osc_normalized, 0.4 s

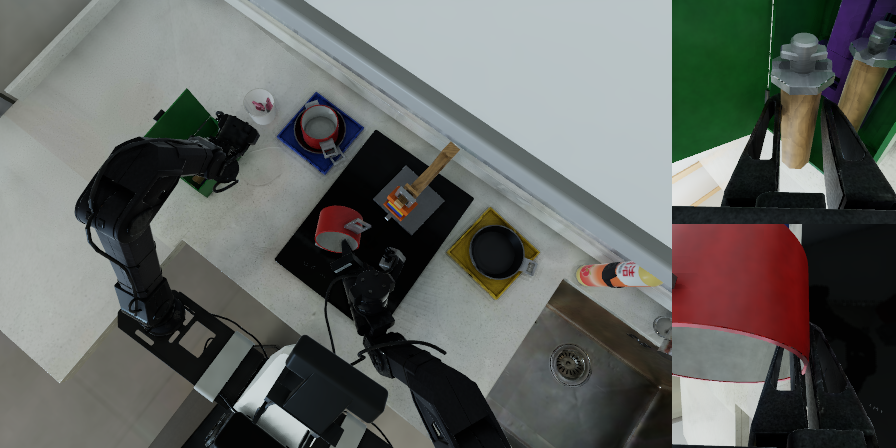R 315 73 119, 54 63 -56, -3 -65 -76, 5. L 305 477 92, 4 68 -73, 6 -73 -68, 21. Camera 235 47 900, 14 9 -99, 56 -83 0

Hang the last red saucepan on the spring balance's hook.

[0.025, -0.133, 0.038, -0.262, -0.055, -0.235, 1.00, 0.014, 0.081, -0.183, 0.007, 0.010, 0.009, 1.00]
